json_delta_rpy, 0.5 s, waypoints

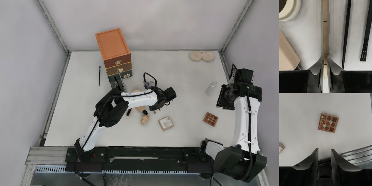R 202 -374 196, 40 -14 -91, -33 -94 0, 23. L 288 -50 18, 52 16 -84, 33 -94 2, 6. Camera -171 12 940, 51 2 -86, 1 -100 -1

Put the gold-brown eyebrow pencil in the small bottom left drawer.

{"right": {"position": {"x": 0.0, "y": 0.0, "z": 0.1}, "rotation": {"roll": 0.0, "pitch": -0.1, "yaw": 0.0}}, "left": {"position": {"x": -4.5, "y": 7.2, "z": 62.4}, "rotation": {"roll": 1.3, "pitch": 0.9, "yaw": -0.3}, "grip": 0.00}}
